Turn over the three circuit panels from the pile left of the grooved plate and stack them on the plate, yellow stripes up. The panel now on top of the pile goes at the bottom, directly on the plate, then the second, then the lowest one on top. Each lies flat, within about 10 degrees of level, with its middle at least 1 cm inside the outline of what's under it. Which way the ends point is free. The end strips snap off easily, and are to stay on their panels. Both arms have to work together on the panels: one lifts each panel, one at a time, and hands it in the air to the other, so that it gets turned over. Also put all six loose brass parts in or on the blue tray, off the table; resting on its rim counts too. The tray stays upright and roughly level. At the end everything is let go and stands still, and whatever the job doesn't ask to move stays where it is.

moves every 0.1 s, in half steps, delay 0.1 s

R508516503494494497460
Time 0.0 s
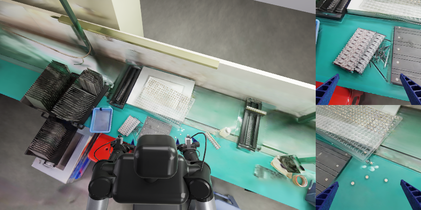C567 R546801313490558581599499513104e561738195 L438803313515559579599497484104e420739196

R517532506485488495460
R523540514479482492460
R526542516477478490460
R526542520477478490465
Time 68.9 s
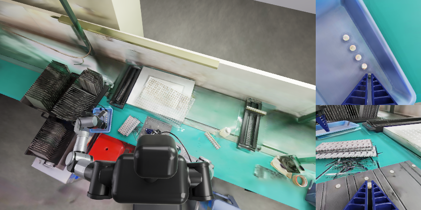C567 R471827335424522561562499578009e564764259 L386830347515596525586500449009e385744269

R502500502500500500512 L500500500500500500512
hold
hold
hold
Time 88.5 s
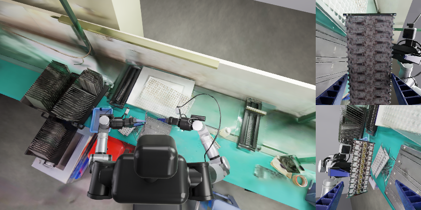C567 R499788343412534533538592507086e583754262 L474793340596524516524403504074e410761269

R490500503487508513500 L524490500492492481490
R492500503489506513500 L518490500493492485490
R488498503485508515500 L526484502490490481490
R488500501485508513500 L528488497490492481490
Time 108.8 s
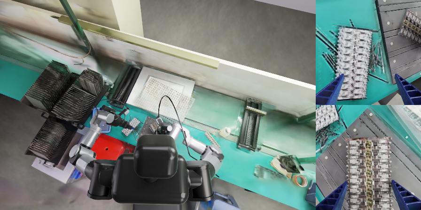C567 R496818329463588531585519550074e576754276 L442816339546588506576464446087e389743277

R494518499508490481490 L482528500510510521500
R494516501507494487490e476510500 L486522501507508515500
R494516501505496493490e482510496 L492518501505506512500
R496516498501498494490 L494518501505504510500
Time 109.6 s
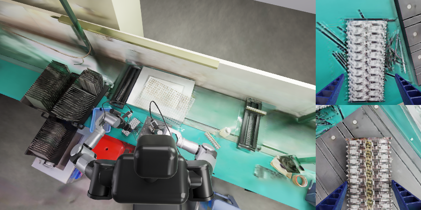C567 R494824329474590535582502557074e568757278 L439824339530595511576483437087e389744277

R498508504 L494512501503502506500
R498504502 L496508500
L496504502
L496502500
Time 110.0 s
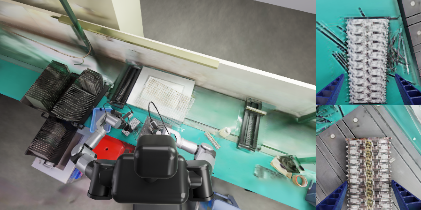C567 R494825329476591535582500557074e567757279 L438825339528595511575485436087e390745277

L496502500
L494502501
L494504501
L494504501
L494502501
L494502501
L494504501
L494504501
L494502501
L494502501
R500502500 L494510501
R500504500 L496516500
R502506500502500498490 L496516498498500502500
R502506500 L496516498
R500506496 L494514501498502500500
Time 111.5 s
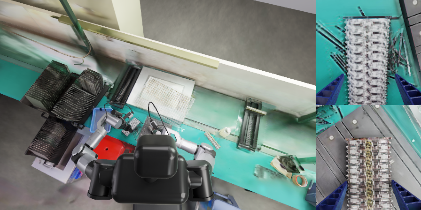C567 R494826330476590536582499558074e566757279 L439827339528595511576485436087e391745277

R500506498 L494514501
R500506498 L496512502
R502504498 L498508500
R502502496 L494504501
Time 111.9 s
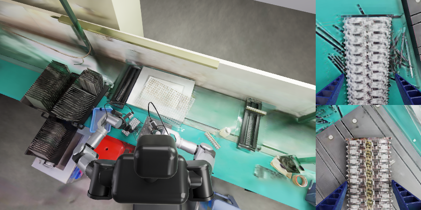C567 R494827330476590536582499557074e566757279 L439829339529595510575484436087e392746278

R502502496 L494504501
L494504501
L494504501
L494504501
L494504501
L494504501
L496502498
hold
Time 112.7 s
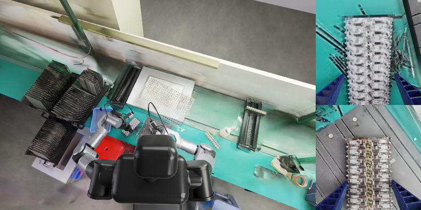C567 R494827329476590536582499557074e566757278 L439829339529595510575484436087e392746278

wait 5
R500500500500498500514 L498502498498498500460
R500500500500498500514 L500502498498498500460
R498500500500500500512 L502500498498500500460
L502500498500500500460
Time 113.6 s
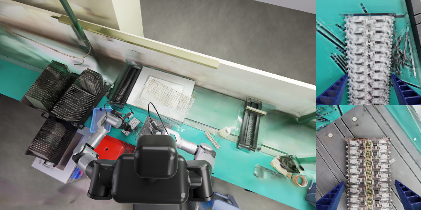C567 R494827329476590536581498558085e566757278 L438830339528595510575485436075e392746278

L502500498500500498460
hold
hold
hold
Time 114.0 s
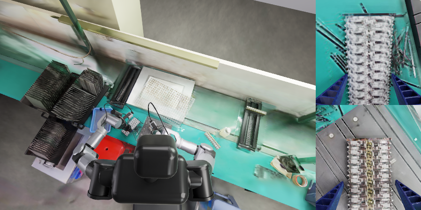C567 R494827329476590536581499558086e566757278 L438830339528595510575484436075e392746278

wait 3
R504482500498500502500 L506482499498498496490
R508462499 L510462499495496492490
R507458505495508515500 L515450509494492482490
R502464504489512527500 L521448510489486473490
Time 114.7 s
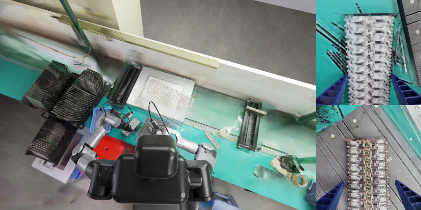C567 R494822329474590535582502557086e568756279 L440825338533594507576478439075e391745278

R507468505487514531500 L521454510487484471490
R505466510487514531500 L525456510487484471490
R507468509487514529500 L531458509487484469490
R507468511487516529500 L533460509487484469490
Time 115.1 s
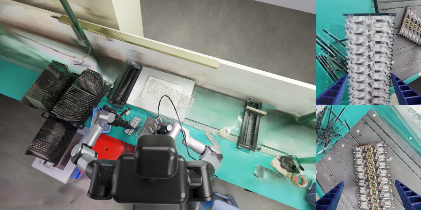C567 R495816330458586529584526547086e576754275 L446816338553585502574455451075e390745278

R507470509487516529500 L535462507487482471490
R509470511487514529500 L537464507487484471490
R509472513487514529500 L537466505487484469490
R509472515487516529500 L537466507487484469490
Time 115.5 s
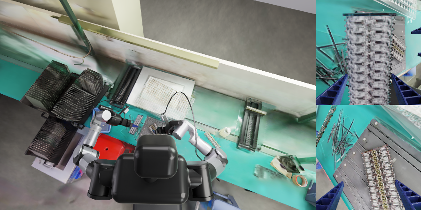C567 R495809331442578525580548535086e582752271 L454809338571571501567434466075e392747278

R509472515487516529500 L537470505485484469490
R510472517487516529500 L539470506485484469490
R510472517487516529500 L541470504485482471490
R508474517487516529500e498508478 L541470504485482469490
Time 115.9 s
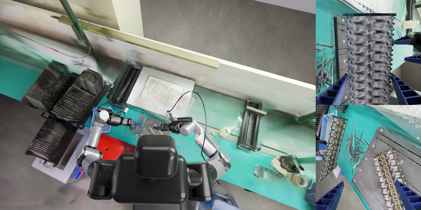C567 R496803334429565525570568521086e585752267 L462802338585553503553417481075e396750276

R508474517487516527500e492512479 L541470504487484469490
R506474518487516529500 L541472504487484469490
R506474520487514529500 L541472504487484469490
R506476520485514530500 L541474504485484471490
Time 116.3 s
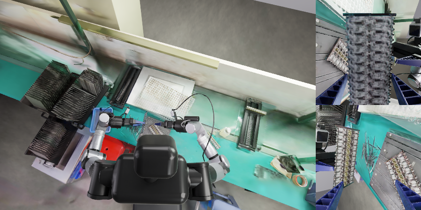C567 R497797337418551527555584507086e583754263 L471796338594533509533406496075e401755273

R504474520487516529500 L541474506485484471490
R502476520487516529500 L543472506485484469490
R503486514492510517500 L522484504492490483490
R501490512493508515500 L518488504494492484490
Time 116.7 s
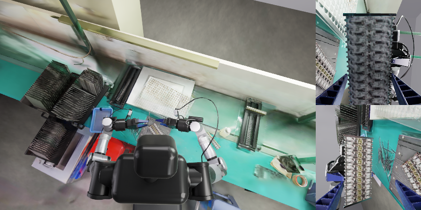C567 R496791341412537531537593494086e580756261 L479792338598514516513401509075e407760269

R497484512492508519500 L525482508492488481490
R497488512490508517500 L528484503490490481490
R501492508495506511500 L514488503495494490490
R496494504497506508500 L511490505497496492490
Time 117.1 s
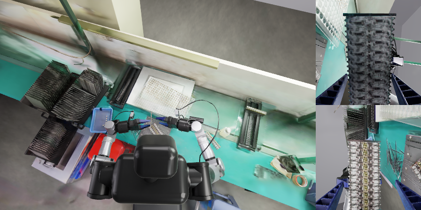C567 R496789343410529533526596487086e578758261 L484789338597504522500401516075e411762266

R494496503495506511500 L513490505497494490490
R494496505495504511500 L514490503497494490490
R496498504497504506500 L510492503497496492490
R496496504497504506500 L511490505497496492490
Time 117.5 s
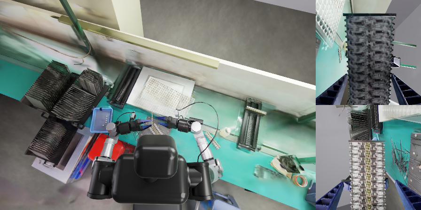C567 R494788343410524535519597483086e575759260 L486788338597498526493402519075e414764264

R496496504497504508500 L509492505497496494490
R496498504497504508500 L508492503497496494490
R498498502499504506500 L508490503499496494490
L504492504
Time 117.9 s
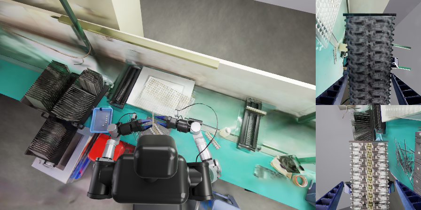C567 R493788344409520537514597481086e574760260 L488787338596494528488403521075e416764263

L500494504e490496505
L501494506e491496507
L500498502
L500496504
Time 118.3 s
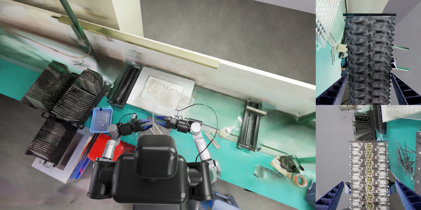C567 R493787344409519537513597480086e573760259 L489787339595493529487403521075e415764262

L500496504
L500496504
L500496502
L500496502
L500496502
L500496504
L500496504
L500496502
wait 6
R490502499
R484502500
R482502496
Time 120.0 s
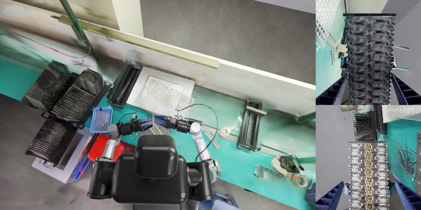C567 R493787345410519538512597481086e573761259 L489786339595493529487403521075e415764263

R486502497500498500500
R486502497
R488504499
R488504499
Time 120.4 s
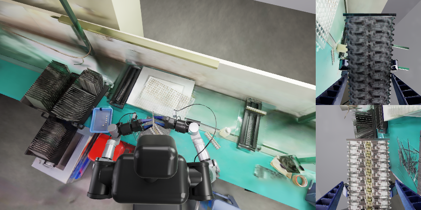C567 R490787344409519538512597481086e572761259 L489786339595493529487403520075e415764263

R488504499498498500500
R492502499
hold
hold
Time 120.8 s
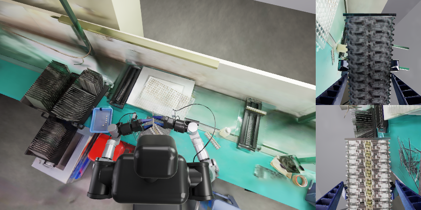C567 R488788344409519537512597480086e571761260 L489786339595493529487403520075e415764263

hold
R498502498500498498460
R500502498500498498460
R502502498500500500460
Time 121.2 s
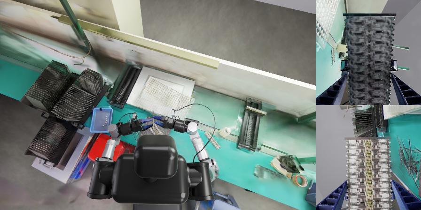C567 R488788344409519537512597480074e571761260 L489786339595493529487403521075e415764263

R502502498500500500460
R502502498500500500460
hold
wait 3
L500500502500500500514
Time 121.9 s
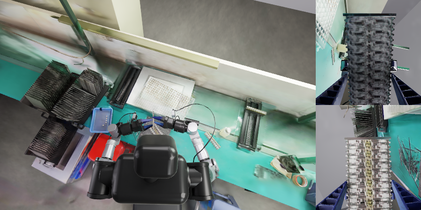C567 R488788344409519537512597480074e571761260 L489786339596493529487403520075e415764263

L500500502500500500513
L500500500500500500511
hold
hold
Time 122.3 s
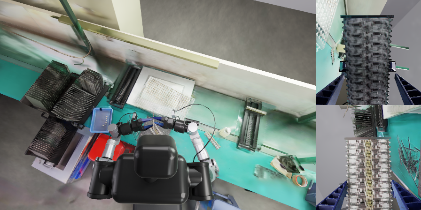C567 R488788344409519536512597480074e571761260 L489786339595493529487403520086e415764263

hold
R514500501505496489490 L494504499
R530500499508492481490 L488504499
R532500495514488475490 L478504500
R531506491515486470490 L476504498
R525512484515484468490 L472504499
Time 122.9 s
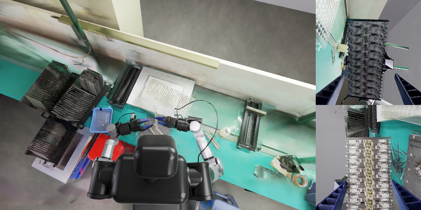C567 R494789343411530533528595488074e577758262 L486787339596493529487403520086e414764263

R520516480515484468490 L472504499
R512520477515484468490 L470504501
R508524477515484468490 L472504501
R502526478515484470490 L472504499
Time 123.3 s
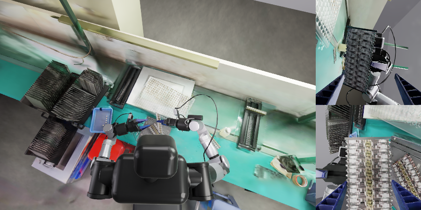C567 R499793340416546528548588501074e584754264 L480787339596493529487403520086e412763264

R500528478513484471490 L472506499
R498528478513484469490 L470506499
R496528478515484468490 L470504501
R492528479515484468490 L470504501
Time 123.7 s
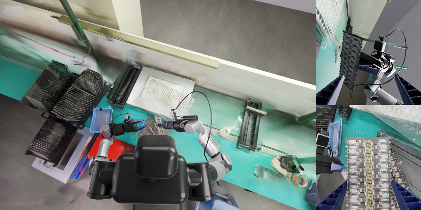C567 R500800336426562525567573515074e586751266 L474788338596493529487403520086e410762265

R490530479515484468490 L472504499
R488528483515484470490 L472504499
R486530481513484471490 L472504499
R486530483513484469490 L470504501
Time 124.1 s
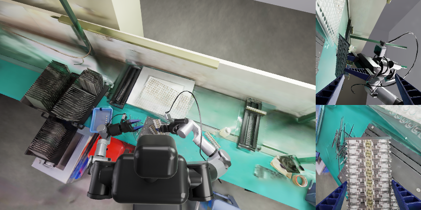C567 R499807332442577526580550532074e584751270 L468789338596493529487403520086e407761266

R485530485515484468490 L470504501
R485530487515484470490 L470504501
R485532485513484471490 L472504499
R485530491513484471490 L472504499
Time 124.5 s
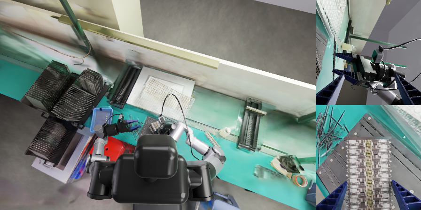C567 R497814330458586530585526546074e578753275 L461789338596493529487403520086e405759269

R485528493511486473490 L474504500
R491520495508492481490 L482502502
R494516497505494489490 L488502501
R494516499503496492490 L490502499
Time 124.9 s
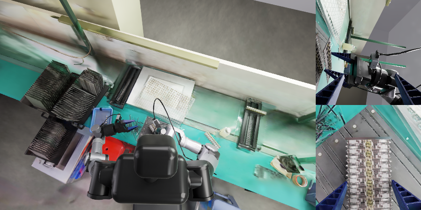C567 R495819329470589533584508554074e572755278 L457790338596493529487403521086e404758271

R494514501503496492490 L490500499
R494512499501498494490 L492500501
R496512500502498496490 L492500501
R496510500504498496490 L494500501
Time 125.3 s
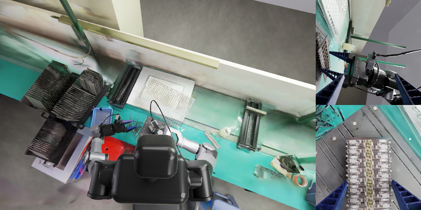C567 R494822329474590534583502556074e568756279 L455790338596493529487403521086e403757272

R496510500503498494490 L494502501
R494508499 L494502501e491492509
R498504500 Le490492505
L502504496
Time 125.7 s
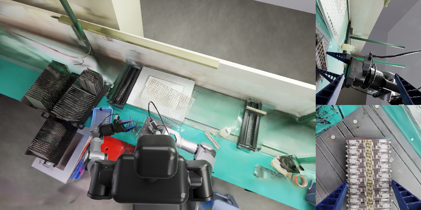C567 R494824329477591535582499557074e566757279 L454790338595492529486403520086e403756273

hold
hold
hold
hold
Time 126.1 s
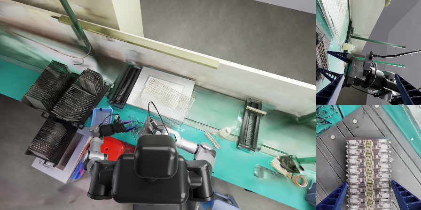C567 R494824329477591535582499557074e566757279 L454790338595493529487403520086e402756273

R498504500
R498508500502498498490
R498508500
hold
hold
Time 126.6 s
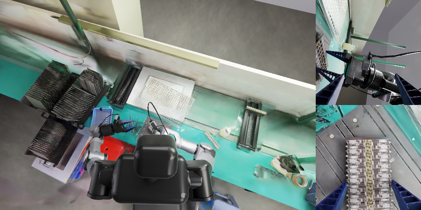C567 R494825329477591536582498557074e566757279 L454790338596493529487403520086e402756273

hold
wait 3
R500500500500500500514
R500500500500500500514
R500500500500500500511
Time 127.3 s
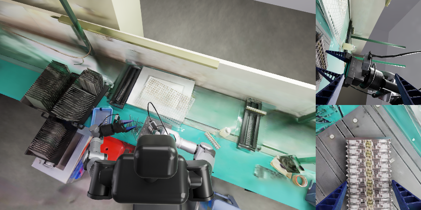C567 R494825329477590536582498557080e566757279 L454790338596493529487403520086e402756273

hold
hold
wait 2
R502484498
R502468498
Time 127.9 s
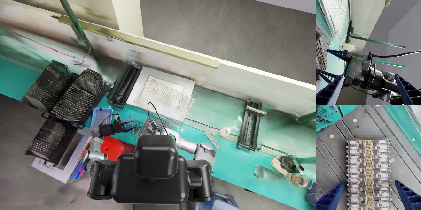C567 R494825329477591536582498557086e566757280 L454790338596493529487403520086e402756273

R504454498
R506448495
R507446493
R509446491
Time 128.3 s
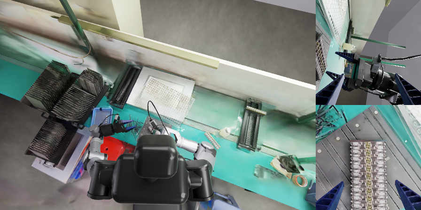C567 R495816328477591536582498558086e567756281 L454790338596493529487403520086e402756273

R507468493
R502488500
hold
hold
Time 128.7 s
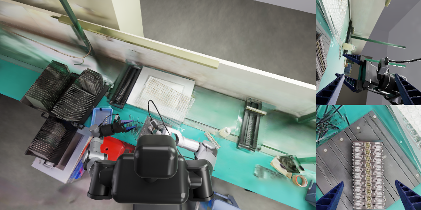C567 R495810327477590536582498558086e568755282 L454790338596493529487403520086e402756273

hold
hold
hold
hold
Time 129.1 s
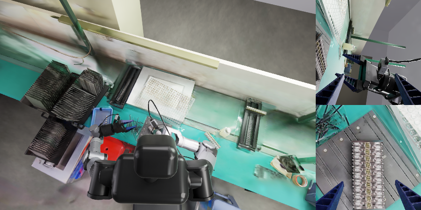C567 R495810327477590536582498558086e568755282 L454790338596493529487403520086e402756273

hold
hold
hold
hold
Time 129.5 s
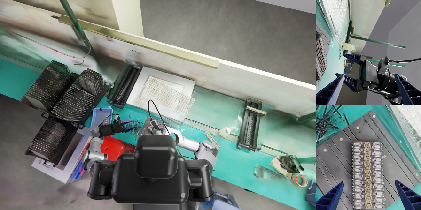C567 R496810327477590536582498557086e568755282 L454790338596493529487403520086e402756273

hold
hold
hold
hold
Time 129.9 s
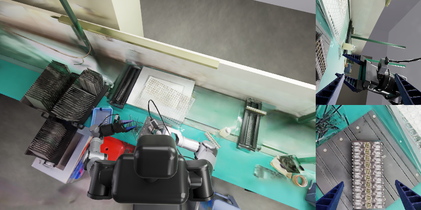C567 R496810327477590536582498557086e568755282 L454790338596493529487403520086e402756273

done
